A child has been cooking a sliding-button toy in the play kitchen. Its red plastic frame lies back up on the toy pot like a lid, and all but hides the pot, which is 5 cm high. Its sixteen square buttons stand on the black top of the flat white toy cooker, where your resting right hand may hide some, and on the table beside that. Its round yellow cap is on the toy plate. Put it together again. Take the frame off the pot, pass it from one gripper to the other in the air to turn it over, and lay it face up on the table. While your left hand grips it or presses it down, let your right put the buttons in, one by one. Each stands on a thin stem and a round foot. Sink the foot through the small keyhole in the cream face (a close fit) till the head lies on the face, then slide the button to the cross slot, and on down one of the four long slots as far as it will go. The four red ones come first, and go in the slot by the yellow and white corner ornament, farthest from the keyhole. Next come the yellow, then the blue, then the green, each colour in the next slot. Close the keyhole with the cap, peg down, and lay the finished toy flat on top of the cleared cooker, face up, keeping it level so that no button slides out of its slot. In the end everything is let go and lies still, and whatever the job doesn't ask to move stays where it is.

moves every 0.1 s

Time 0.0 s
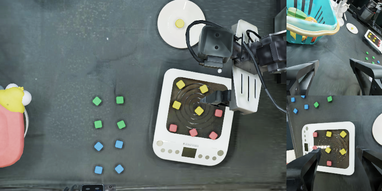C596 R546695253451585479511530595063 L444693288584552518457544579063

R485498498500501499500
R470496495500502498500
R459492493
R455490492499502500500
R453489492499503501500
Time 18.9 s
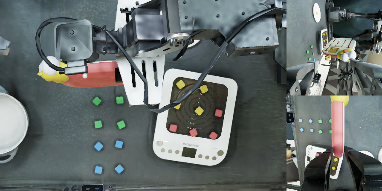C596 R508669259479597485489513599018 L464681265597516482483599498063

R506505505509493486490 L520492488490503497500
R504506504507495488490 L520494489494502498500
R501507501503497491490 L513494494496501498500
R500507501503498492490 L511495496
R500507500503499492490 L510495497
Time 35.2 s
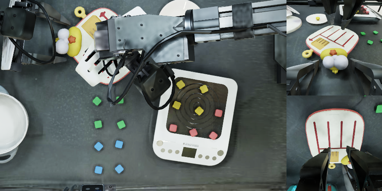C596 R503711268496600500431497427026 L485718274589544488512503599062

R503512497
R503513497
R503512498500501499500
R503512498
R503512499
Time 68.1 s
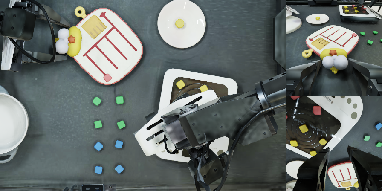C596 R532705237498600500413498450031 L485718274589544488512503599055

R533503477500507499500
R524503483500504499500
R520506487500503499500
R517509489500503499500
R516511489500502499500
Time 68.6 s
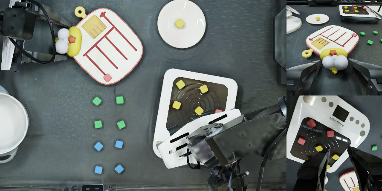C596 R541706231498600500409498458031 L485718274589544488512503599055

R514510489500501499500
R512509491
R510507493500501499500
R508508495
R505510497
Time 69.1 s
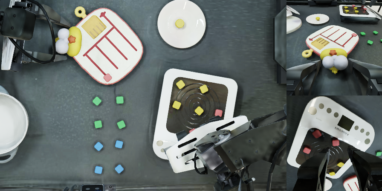C596 R545709229498600499409498460031 L485718274589544488512503599055

R503512497
R504513497
R504511498
R505510498
R505508499
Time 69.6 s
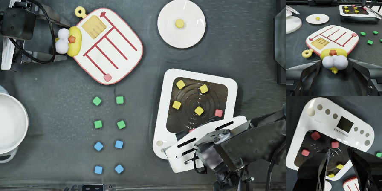C596 R544710228497600498408497460031 L485718274589544488512503599055

R504508498
R504508498
R504508498
R504506499
R502503500
R501502500
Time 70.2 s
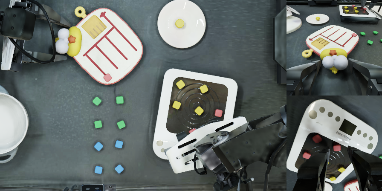C596 R546712228499600499409499459031 L485718274589544488512503599055

hold
hold
hold
hold
R500500499500500500469
R500499499500500500469
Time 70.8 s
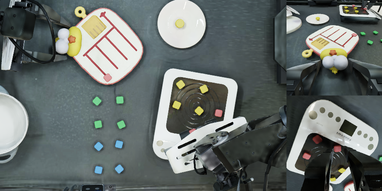C596 R546712228499600499409499459015 L485718274589544488512503599055

R500499500500500500483
R500500501500500500488
R500500500500500500488
R499499500500500500488
R499494500
R499490500
R490481511500498501490
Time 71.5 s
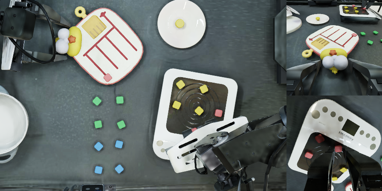C596 R546711229501600501409501458013 L485718274589544488512503599055

R480473522499496502490
R472478532499495502490
R469487535499495502490
R470492534499494502490
R478494523499496502490
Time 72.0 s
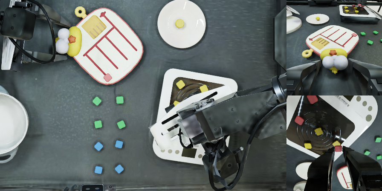C596 R537706241500600500413500450013 L485718274589544488512503599055

R479496523500496502490
R477498527500494501490
R473498534500494501490
R479498526500497501490
R479498525500496501490
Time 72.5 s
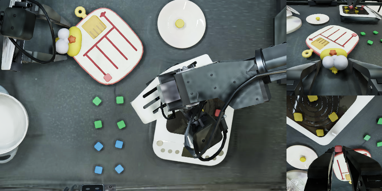C596 R528705252499600500418499443013 L485718274589544488512503599055

R477498528500494501490
R473497535500494502490
R480498527500497501490
R479498526500496501490
R477498528500494501490
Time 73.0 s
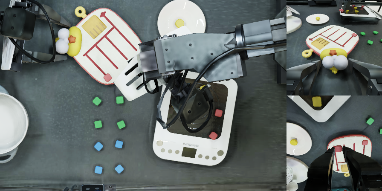C596 R520706263499600500424499435013 L485718274589544488512503599055

R473497535500494501490
R480497528500497501490
R479500527500497501490
R478503526500496502490
R478504528501496502490
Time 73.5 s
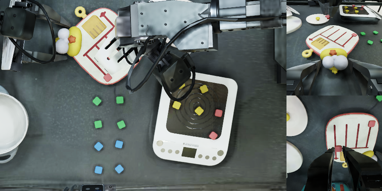C596 R511707274498600500429499429013 L485718274589544488512503599055

R484501521
R487504515
R489507512
R489508512
R490506511
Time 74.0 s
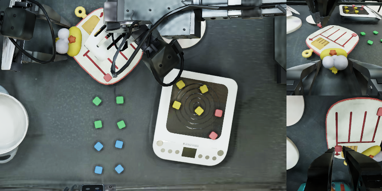C596 R508711279498600500430499428013 L485718274589544488512503599055

R491503509
R492502508
R491501509
R491501510
R491501509
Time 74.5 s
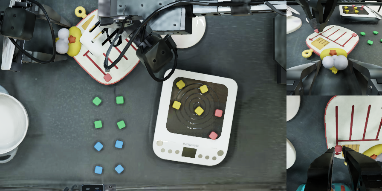C596 R505714281498600500430499428013 L485718274589544488512503599055

R492501508
R494499506
R495497505
R496496505
R496496504
R497496505
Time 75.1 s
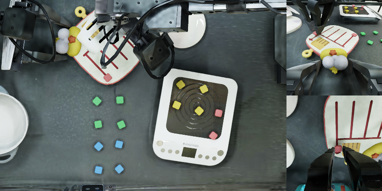C596 R504714282498600500430499429013 L485718274589544488512503599055

R497496504
R498497503
R498498501
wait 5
R499500502
R497502504
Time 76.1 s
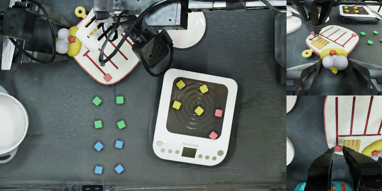C596 R503713283497600501430498428013 L485718274589544488512503599055

R496502506
R497505507
R498505505
R498504504
R499504502
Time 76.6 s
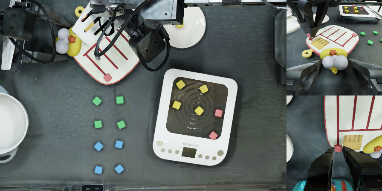C596 R502714285496600501430498428013 L485718274589544488512503599055

R500503501
R501503500
R501503500
R501503500
R501503500
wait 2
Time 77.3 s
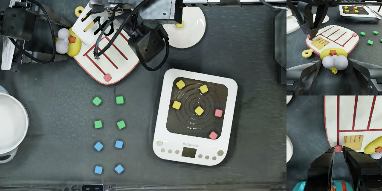C596 R502715285497600501430498428013 L485718274589544488512503599055

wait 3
R500502500
R499503500
R499504500
R499504500
R499505500
R499505500
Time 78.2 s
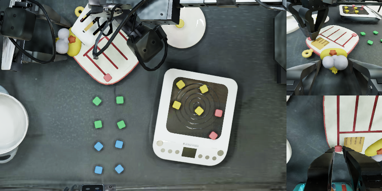C596 R502717285497600501430499429013 L485718274589544488512503599055

R499503500
hold
R500502500
hold
R501502501
hold
R501502500
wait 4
R500499498
R500497496500499500490
R499495494
R498493493499499501490
R498491492
R500494492
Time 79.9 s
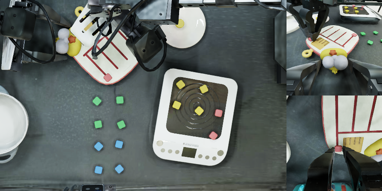C596 R501717285497600500430498429013 L485718274589544488512503599055

R502494492
R505496492500498501490
R508497491500499500490
R509496489
R509497489500500499490
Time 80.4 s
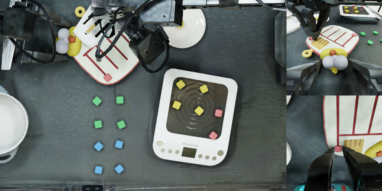C596 R503717284497600500430498429013 L485718274589544488512503599055

R509498489
R509498491
R510499490
R511500489
R509499490
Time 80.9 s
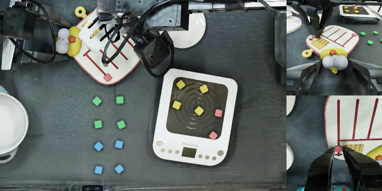C596 R505717283496600501430498429013 L485718274589544488512503599055

R507499492
R506499493
R506499493
R504500495
R502499497
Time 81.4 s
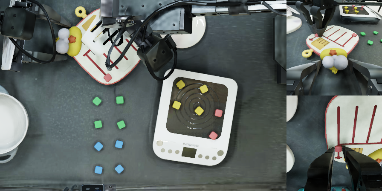C596 R506717281497600500430498428013 L485718274589544488512503599055

R502499498
R501499498
hold
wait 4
R500498499
R500498497
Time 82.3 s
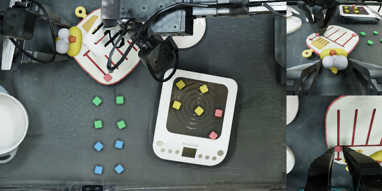C596 R507717280498600500430499428013 L485718274589544488512503599055

R500498495
R499498495
R496500495
R495502496
R495502496
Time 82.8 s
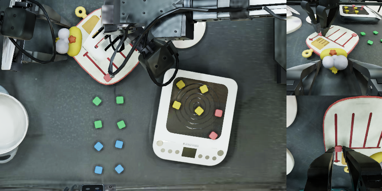C596 R507717279498600500430499429013 L485718274589544488512503599055

R493501495
R491500493
R490501494
R490501496
R490501497
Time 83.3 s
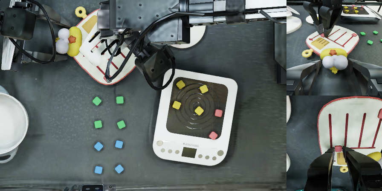C596 R505717277498600500430499428013 L485718274589544488512503599055

R489501498
R488501498
R489501497
R490501497
R490501497
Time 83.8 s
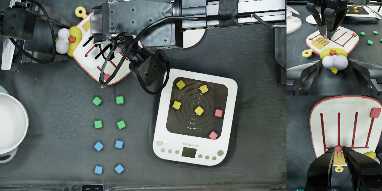C596 R503717275498600500431499428013 L485718274589544488512503599055

R489501496
R491501498
R490501497
R490501497
R490501497
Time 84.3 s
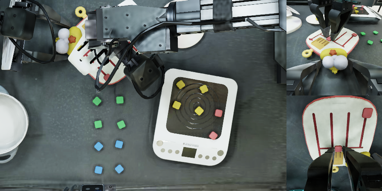C596 R500717273498600500430499428013 L485718274589544488512503599055

R490501497
R490500496
R490500497
R489501496
R489501496
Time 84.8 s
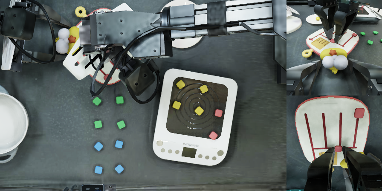C596 R498717271498600500430499428013 L485718274589544488512503599055

R490501496
R491501496
R491501496
R491500495
R491501494
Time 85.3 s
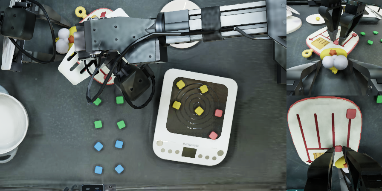C596 R496717269498600500430499428013 L485718274589544488512503599055

R491501493
R491500494
R491501494
R491501493
R491501493
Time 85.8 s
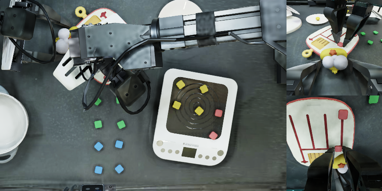C596 R494717267498600501430499428013 L485718274589544488512503599055

R491501492
R491500491
R492501491
R494499492
R496497492
